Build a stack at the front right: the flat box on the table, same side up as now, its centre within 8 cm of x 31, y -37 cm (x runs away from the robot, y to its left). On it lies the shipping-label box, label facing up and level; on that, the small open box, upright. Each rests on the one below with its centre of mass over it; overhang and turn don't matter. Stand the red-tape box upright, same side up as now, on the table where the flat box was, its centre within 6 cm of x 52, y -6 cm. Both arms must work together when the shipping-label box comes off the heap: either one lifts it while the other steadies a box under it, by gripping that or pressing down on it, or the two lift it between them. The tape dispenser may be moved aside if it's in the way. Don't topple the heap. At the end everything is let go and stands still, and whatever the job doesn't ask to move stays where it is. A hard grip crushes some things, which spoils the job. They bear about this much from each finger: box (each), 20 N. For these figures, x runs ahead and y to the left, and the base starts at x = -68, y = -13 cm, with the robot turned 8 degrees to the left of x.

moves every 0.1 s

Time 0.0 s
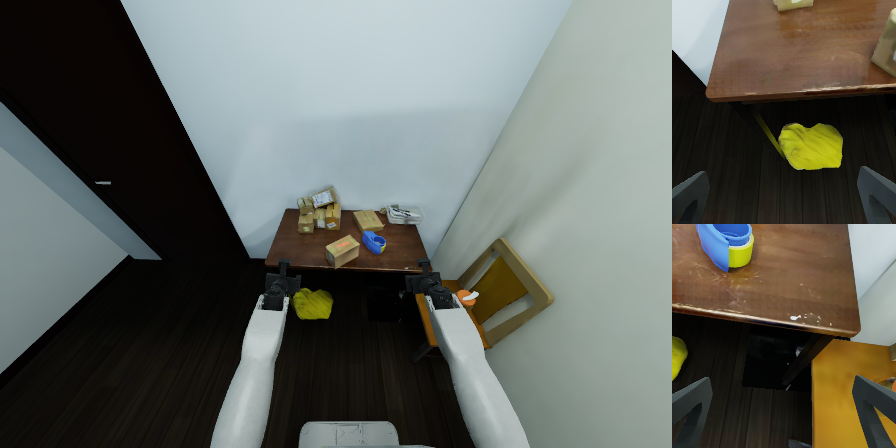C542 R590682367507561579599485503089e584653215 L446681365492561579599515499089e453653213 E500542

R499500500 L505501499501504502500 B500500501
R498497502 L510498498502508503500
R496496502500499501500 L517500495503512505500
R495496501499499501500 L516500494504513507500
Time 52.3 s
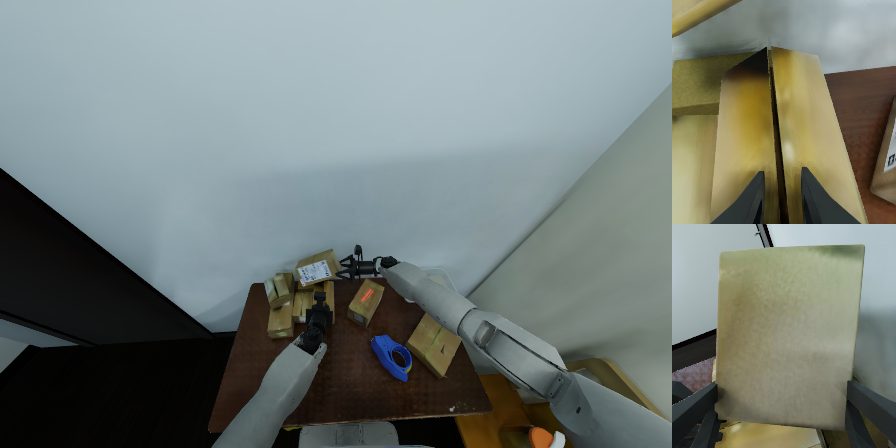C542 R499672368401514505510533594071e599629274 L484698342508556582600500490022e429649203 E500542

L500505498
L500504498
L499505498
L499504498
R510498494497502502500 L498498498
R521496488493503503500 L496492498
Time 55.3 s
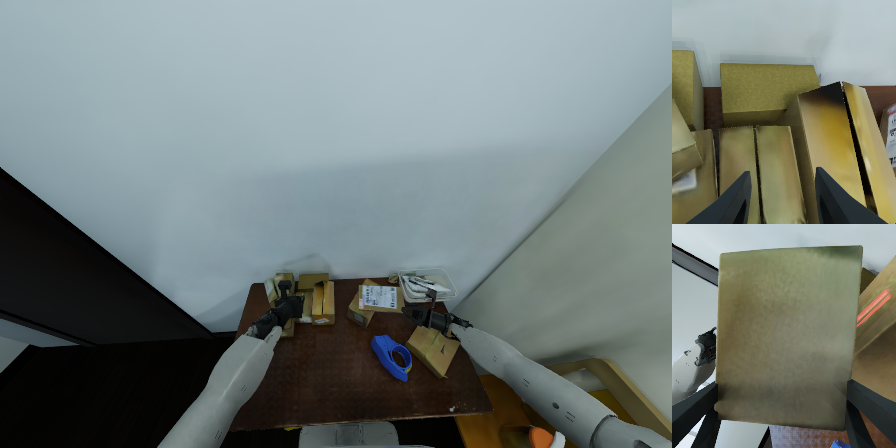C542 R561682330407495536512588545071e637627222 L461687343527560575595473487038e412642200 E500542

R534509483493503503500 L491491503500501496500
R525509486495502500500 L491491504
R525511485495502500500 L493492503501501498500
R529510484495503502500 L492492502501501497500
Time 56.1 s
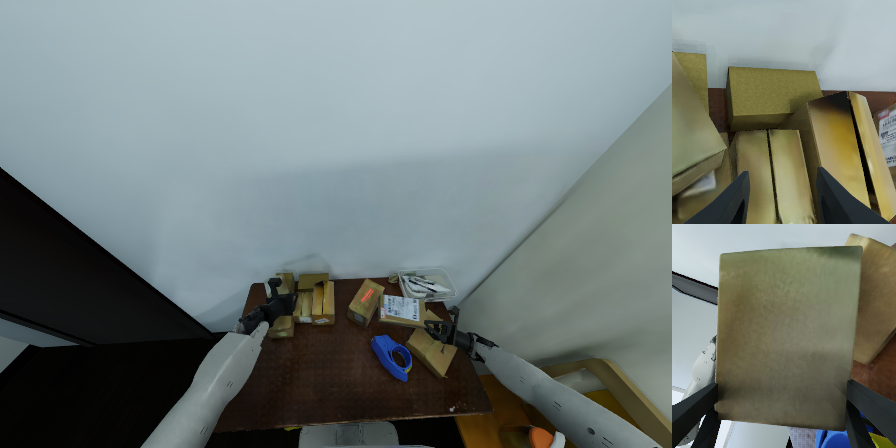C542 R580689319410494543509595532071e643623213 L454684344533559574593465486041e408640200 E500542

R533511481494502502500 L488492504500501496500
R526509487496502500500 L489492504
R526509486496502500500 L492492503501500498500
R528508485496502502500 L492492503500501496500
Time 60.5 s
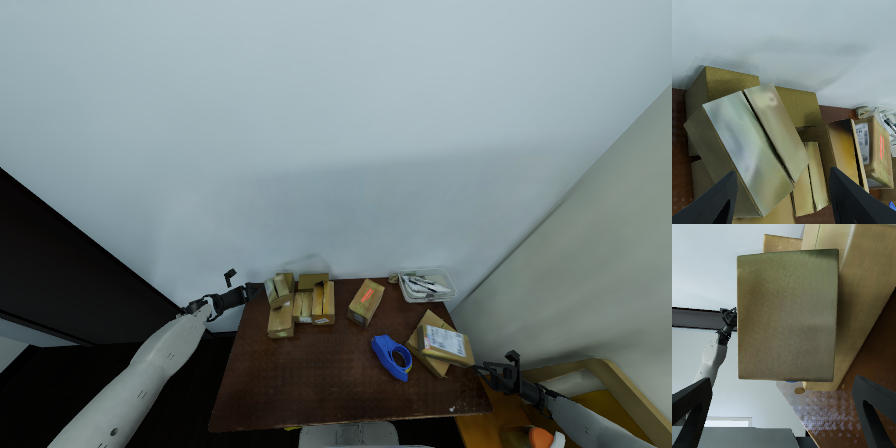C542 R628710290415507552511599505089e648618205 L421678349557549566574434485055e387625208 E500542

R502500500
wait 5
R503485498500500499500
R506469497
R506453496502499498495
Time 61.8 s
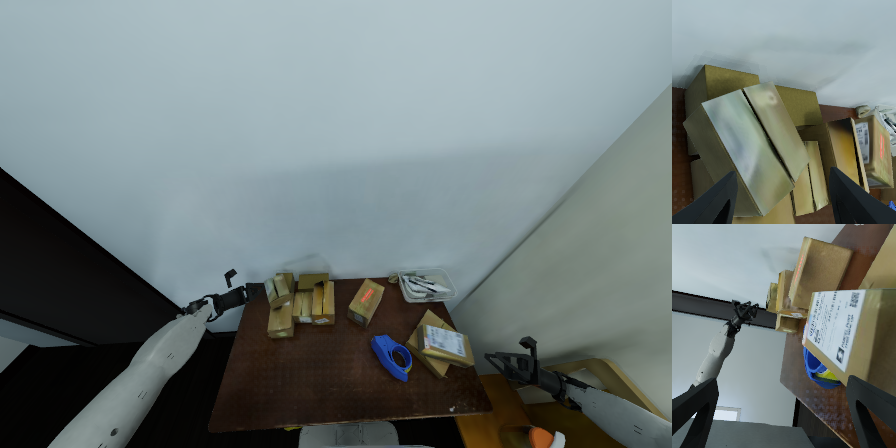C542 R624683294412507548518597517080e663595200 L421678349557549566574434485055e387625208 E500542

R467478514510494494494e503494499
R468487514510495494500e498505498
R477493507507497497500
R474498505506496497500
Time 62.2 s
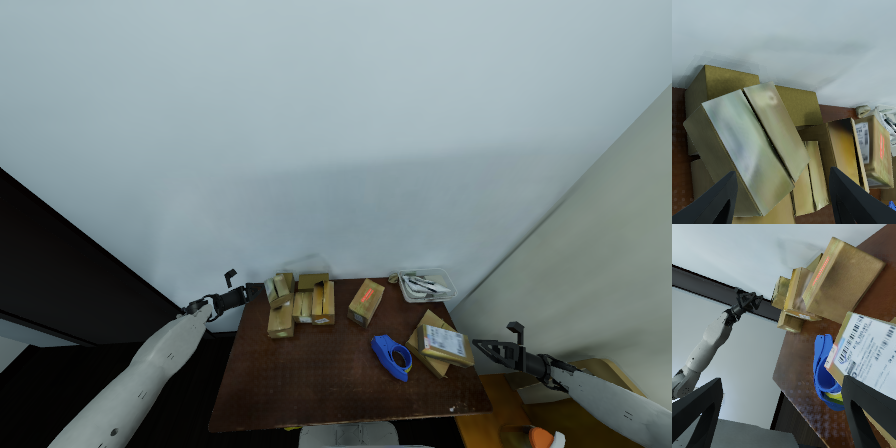C542 R614677299410508543523593530075e663594201 L421678349557549566574434485055e387625208 E500542

R470498512508496495500
R465494517511495495500
R475491514509497498500
R477495514508497497495
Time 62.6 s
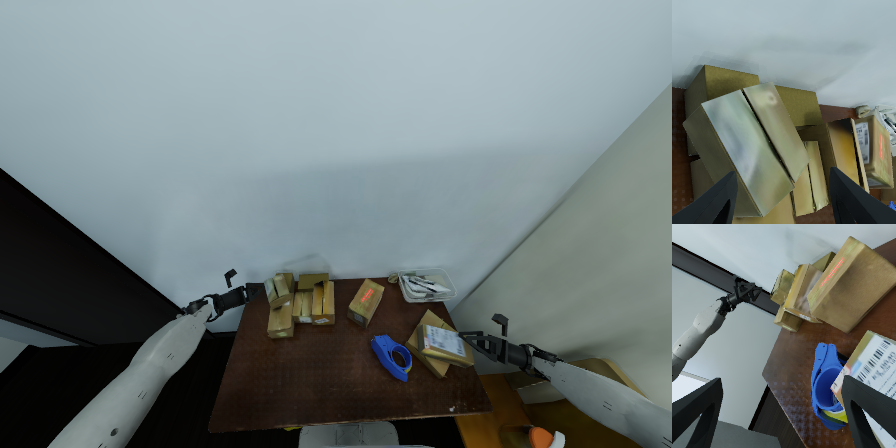C542 R604675304408509539525588541075e662597202 L421678349557549566574434485055e387625208 E500542

R471499514509496495495
R463500515511495494495
R473494513508497498500
R475495513508497498500
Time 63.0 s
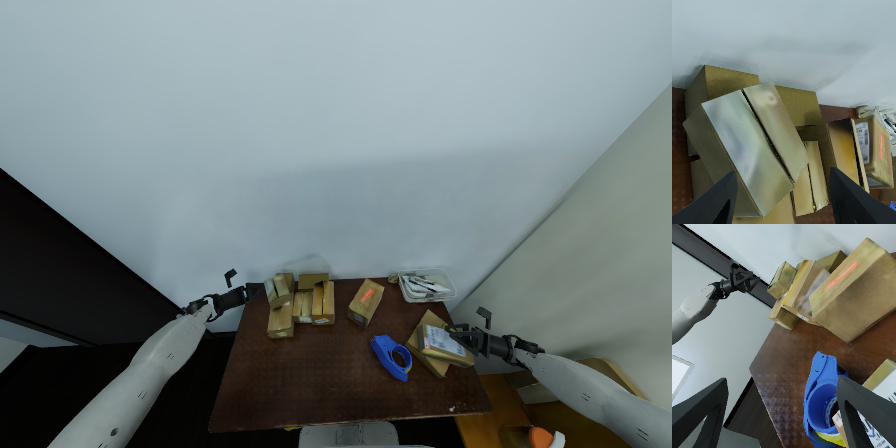C542 R592675308407511534529580552069e659603205 L421678349557549566574434485055e387625208 E500542

R471500513509496495500
R464501515511495494500
R472495513508497498500e488518504
R474496514508497498495e487518505
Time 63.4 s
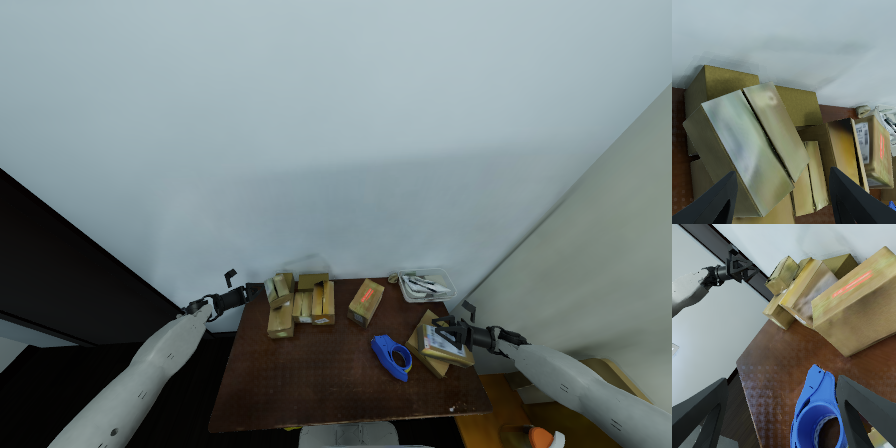C542 R583675312406514531531572562069e656608207 L421678349557549566574434485055e387625208 E500542

R470500514509496496495
R464503514510495494500
R473496513508497498500
R474495514509497498500
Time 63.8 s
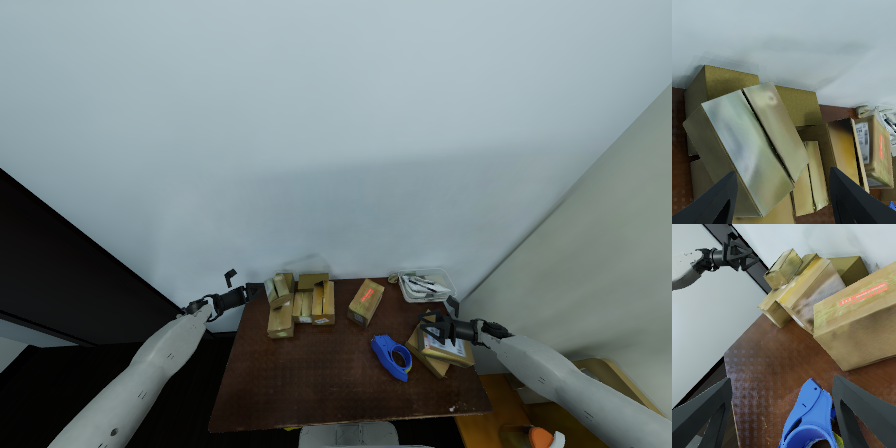C542 R572676316405517527531564570064e651614210 L421678349557549566574434485055e387625208 E500542

R470500514510496495500
R464501516511495494500
R472496512507497498500
R473496513508497498495
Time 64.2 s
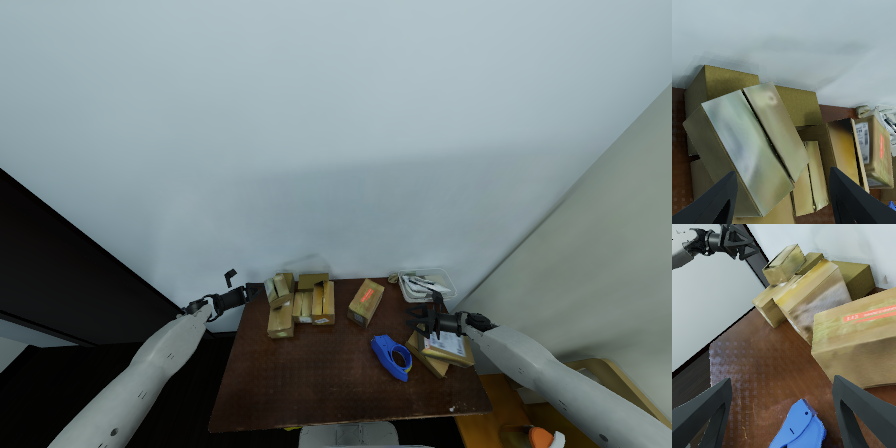C542 R561677320405521523531552580063e646620216 L421678349557549566574434485055e387625208 E500542

R470500514510496495495
R464501516511495494500
R473496513508497498500e484515510
R473495513508497498500e483515511
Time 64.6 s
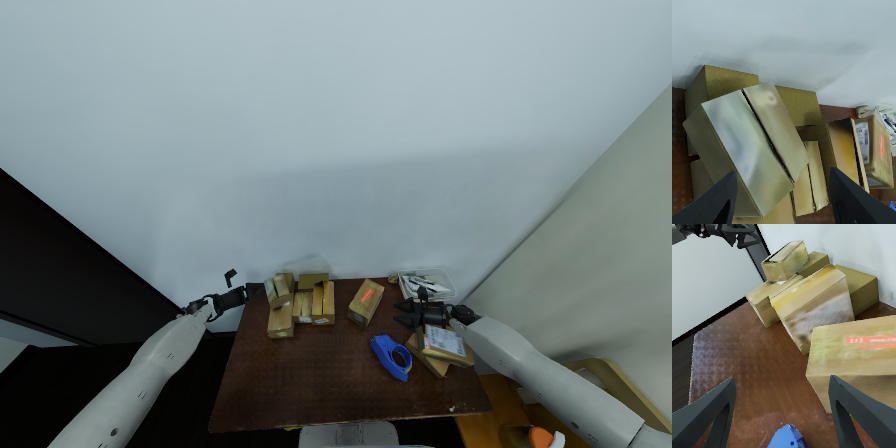C542 R551677325405525521530540587059e641624221 L421678349557549566574434485055e387625208 E500542

R469499514509496496500
R462502513510494495500
R472496512508497498500
R473494514509497498495
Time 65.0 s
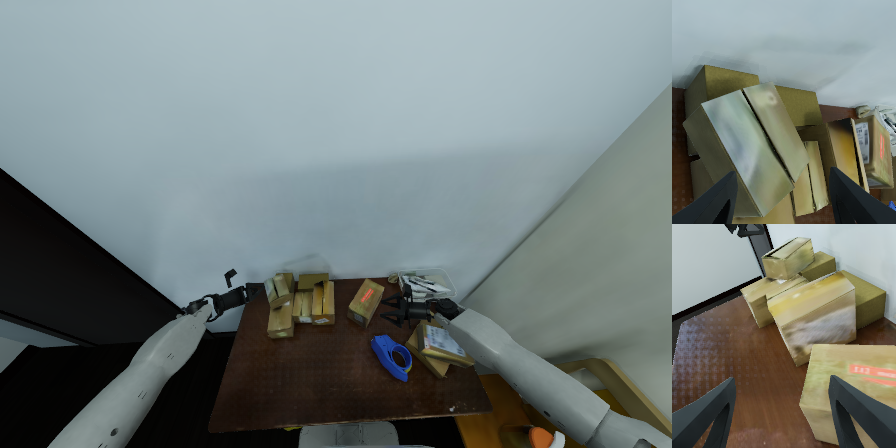C542 R540678329406528518526529592058e635629226 L421678349557549566574434485055e387625208 E500542

R470499513510496495495
R463502515511495494500
R472496511507496498500
R473494512507496498500
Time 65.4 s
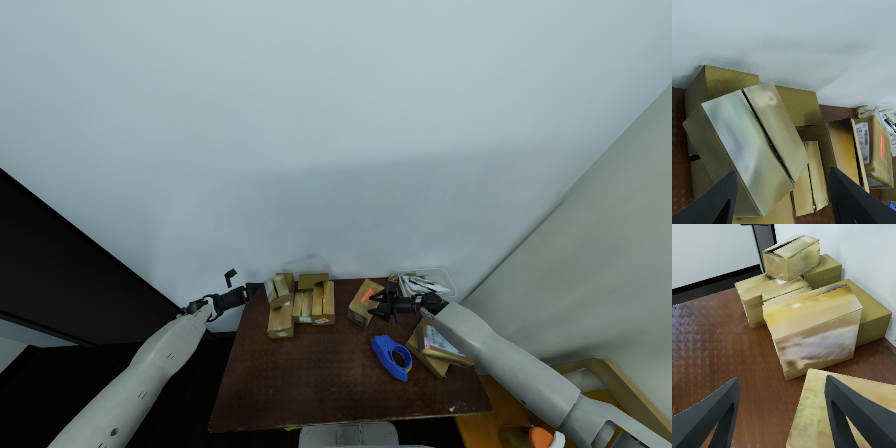C542 R530679332407532516523518596054e630632231 L421678349557549566574434485055e387625208 E500542

R470498514510496496500
R463500516512495494500
R471495511507496498500
R471494510507496498495e480508514
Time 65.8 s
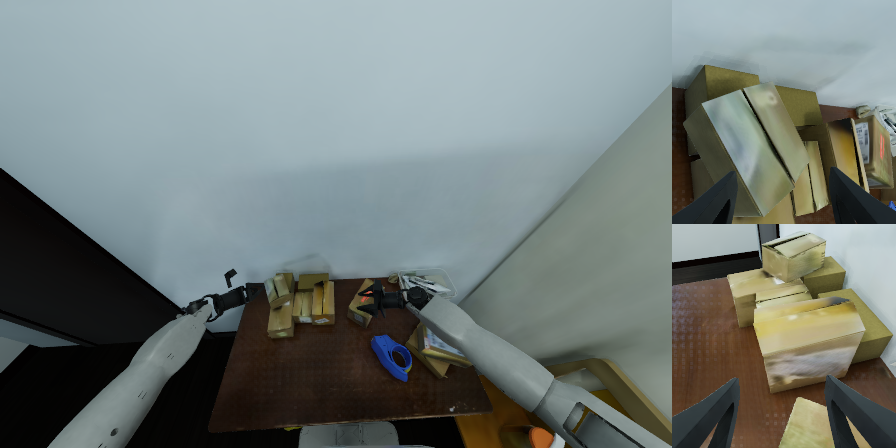C542 R519680336408538515518504598053e623634239 L421678349557549566574434485055e387625208 E500542

R470498513510496496495e478508516
R464501515511495494500
R470496510507496498500
R471493511507496498500
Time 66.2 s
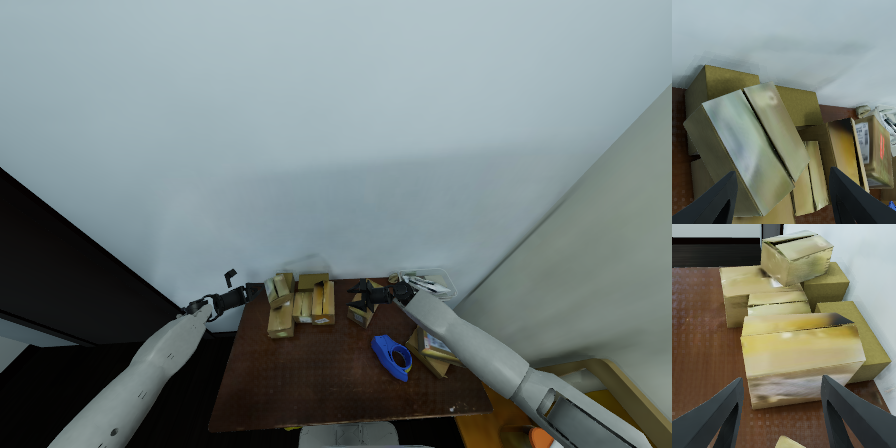C542 R509681340410542514512494599049e617636244 L421678349557549566574434485055e387625208 E500542

R469497513510495496500
R464500516512495494500
R457495516512494496495
R456493515511494496495
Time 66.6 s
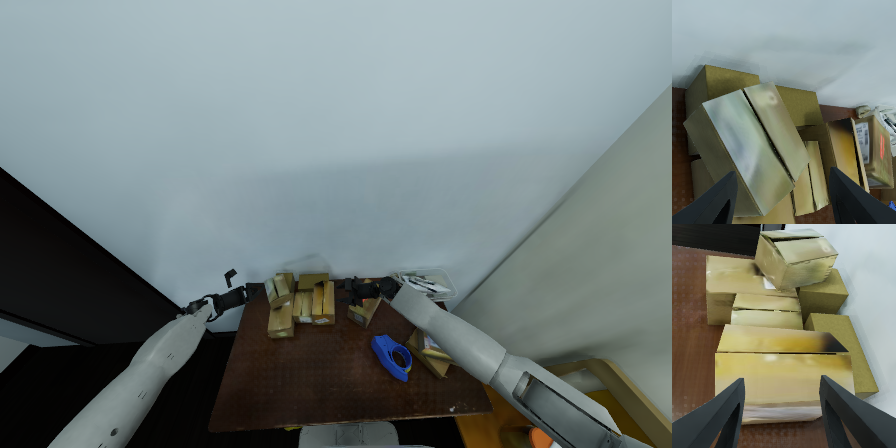C542 R496682345413548514504478598046e609637252 L421678349557549566574434485055e387625208 E500542

R458494515511494495500
R461496516511494495500
R460496515511494495500
R459495515512494495500
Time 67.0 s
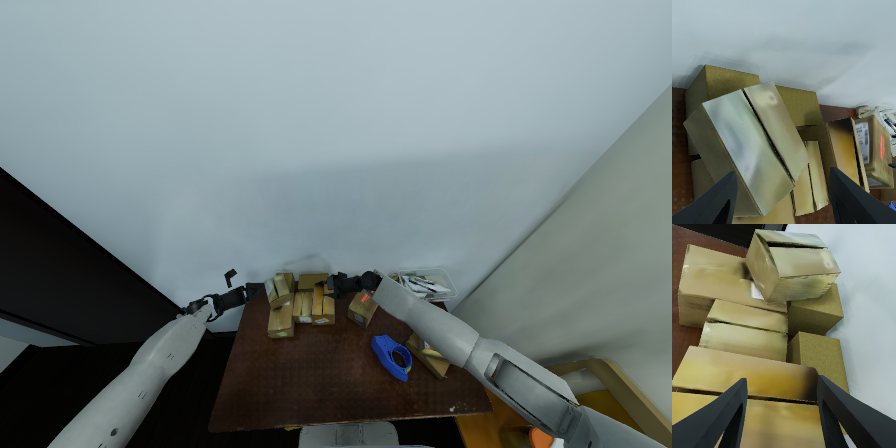C542 R485683350416552515495466594044e600637260 L421678349557549566574434485055e387625208 E500542

R459494515512494495495
R459494515511494495495
R460495515511494495495e465496520
R459494514512494495495e464495519
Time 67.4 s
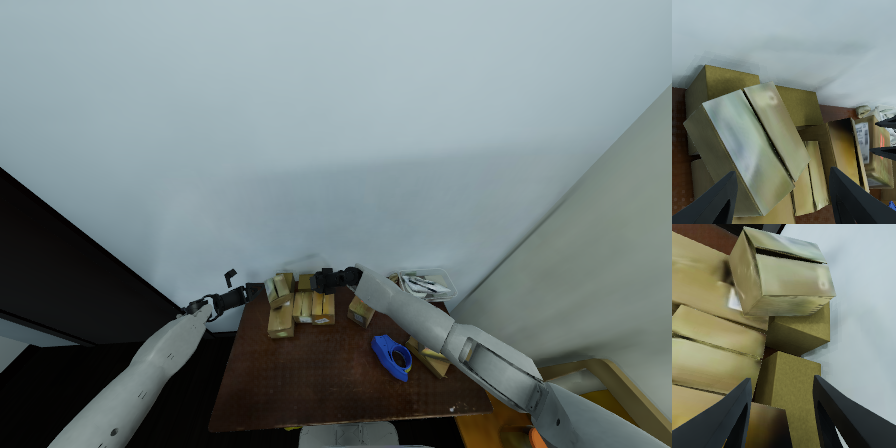C542 R471683356420558517484453587039e589635269 L421678349557549566574434485055e387625208 E500542

R457495512511494495495
R459495512510493495500
R473494509507496498500
R478493509506497498500
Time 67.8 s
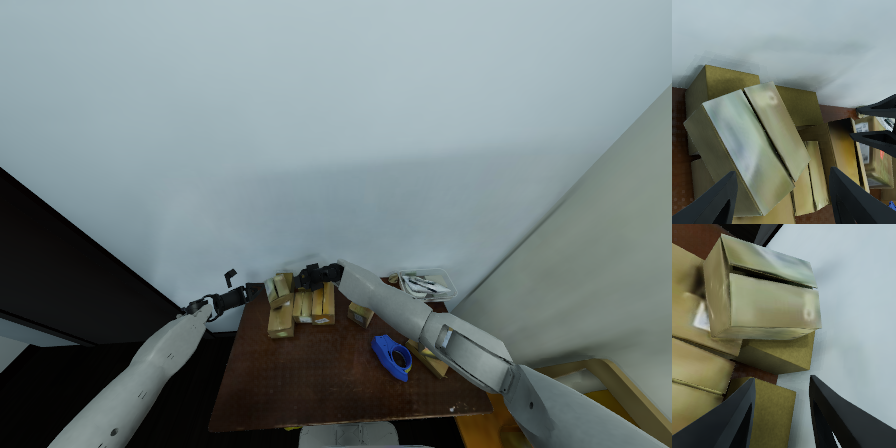C542 R457682361422560519475443579034e576632276 L421678349557549566574434485055e387625208 E500542

R480497507506497497500
R480501507506496496500
R478496504505496498500
R482493504504497500500
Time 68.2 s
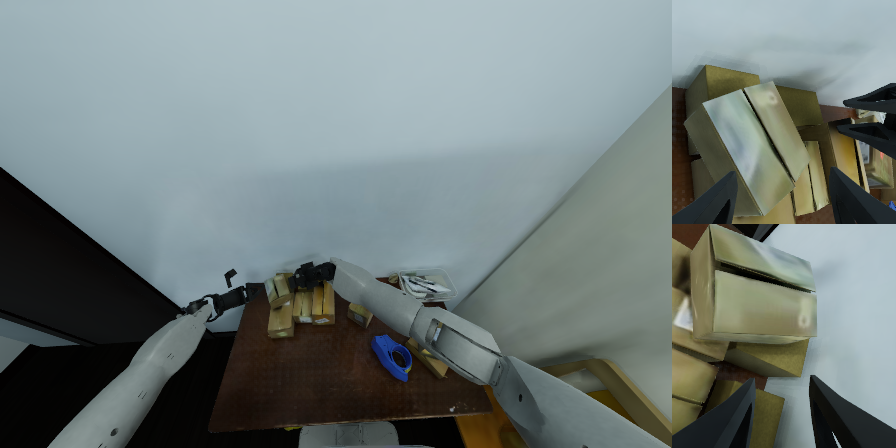C542 R452683363425563520470440574034e571630279 L421678349557549566574434485055e387625208 E500542

R486495504503498500495
R490500502503498499495
R490502501503498498494
R489500501503498499495
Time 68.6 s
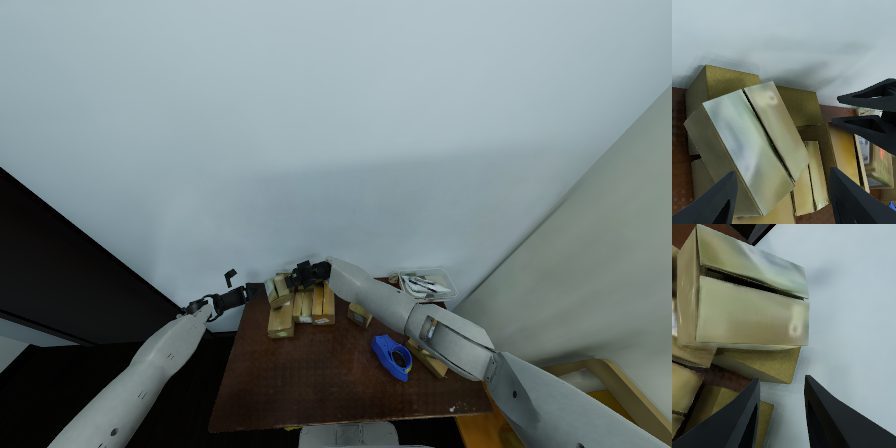C542 R449684364426564521468438572027e568629280 L421678349557549566574434485055e387625208 E500542

R488498502503498499500
R489497502502498500500
R492498501
R495498500
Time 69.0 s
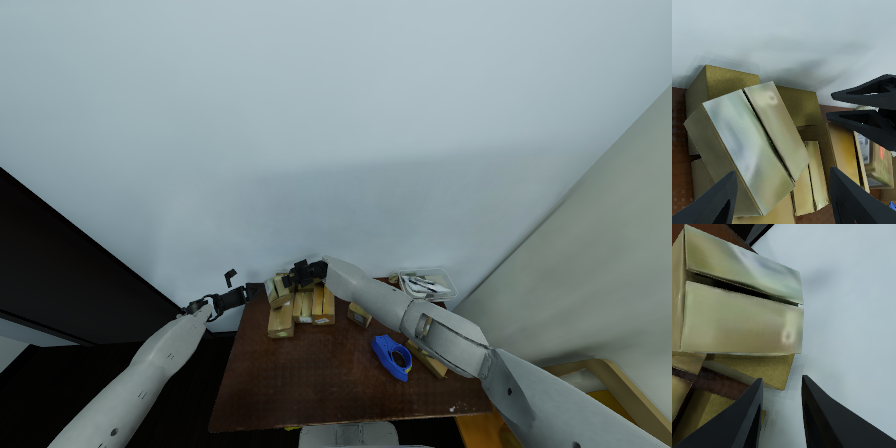C542 R447684365426564522466437570024e566628281 L421678349557549566574434485055e387625208 E500542

R497498499
R497498498
R497498499
R498499499
R498499499
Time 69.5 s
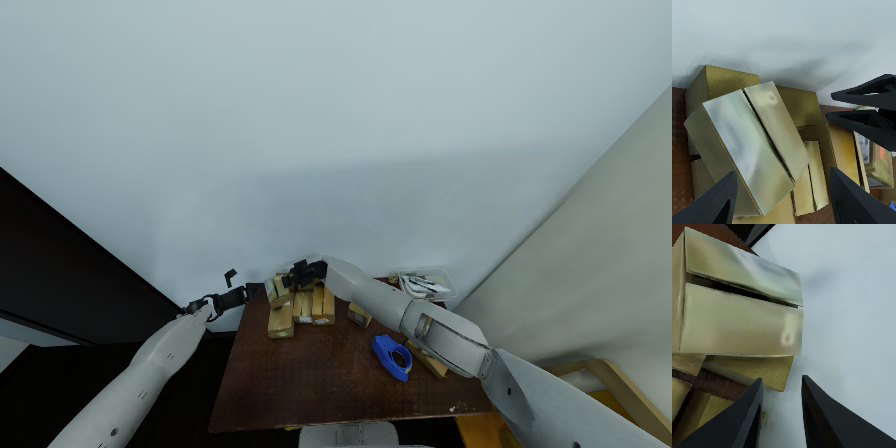C542 R446683365426563521466437570024e566628281 L421678349557549566574434485055e387625208 E500542

R498499499
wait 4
R498510500 L501510501
R496520501 L502520502
R495531500 L503531503
R494535498 L504534504500499500500
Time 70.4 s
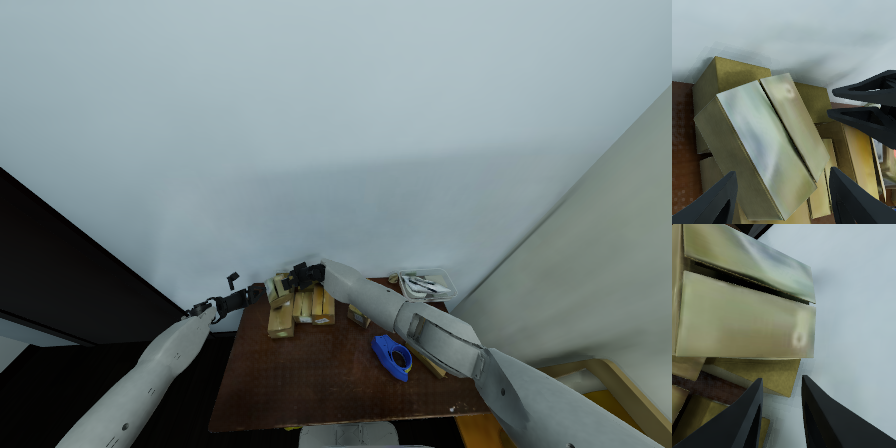C542 R445689366425563522466436569024e562628281 L421684350556550566575435485055e388626210 E500542

R495534497 L507532504
R495531496 L508527504
R494520495 L510515506
R493511495 L512506508
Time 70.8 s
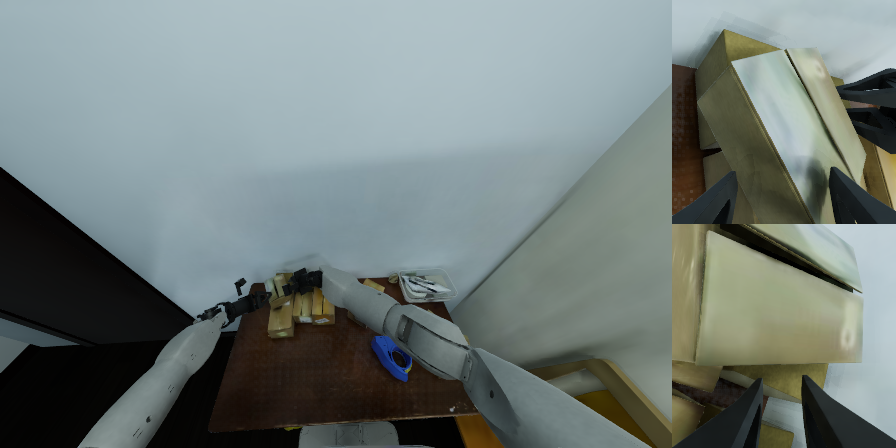C542 R444700366426563522466436569024e555628280 L424696351556550566575435486055e393631213 E500542

R492503495 L515501509
R491501494 L515499510
R492501494 L515500508
R492502494 L513501505
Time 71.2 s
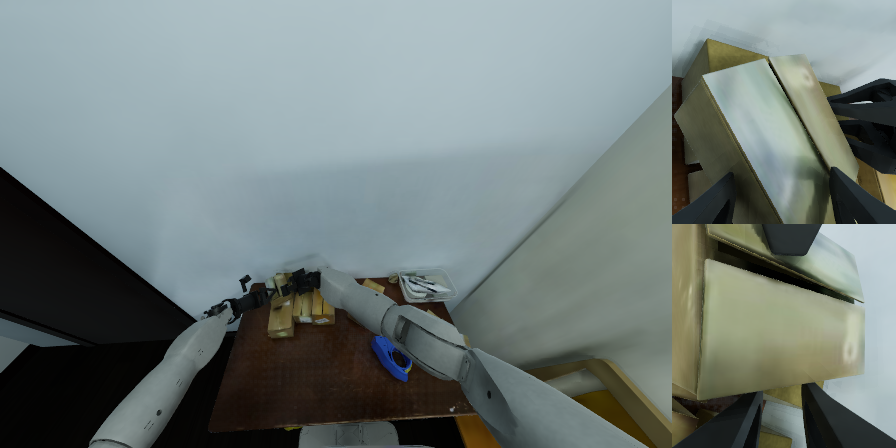C542 R442700366426563523467436569024e553628280 L427696354555550567575435486056e396632215 E500542

R491500493 L511500502
R492499492 L510500500
R491495491 L509496500
R492492491 L509493499
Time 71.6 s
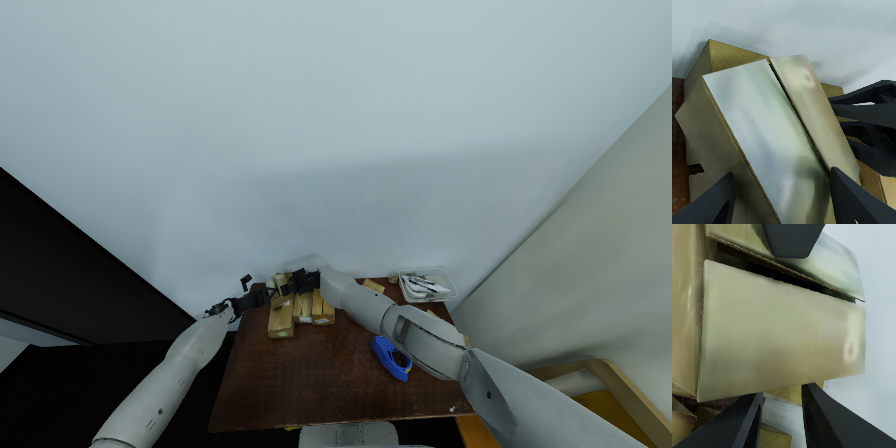C542 R442700367427564525467436569024e553628280 L428696355554551567576436487056e396633215 E500542

R491484491e509498504 L509485499
R491477492e513497506 L509477499e501501494
R492470493500497501500 L509468501e499500494
R493465494 L511463502502502497500
